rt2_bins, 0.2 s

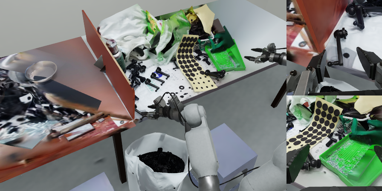R 546 -346 156, 94 23 -25, 23 -97 -3, 100. L 626 339 59, 81 21 -55, 25 -97 0, 49. Camera 17 812 972, 55 -42 -72, -60 -80 0

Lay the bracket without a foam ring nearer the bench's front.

0 128 128 128 128 128 128 0 135 130 120 130 130 130 149
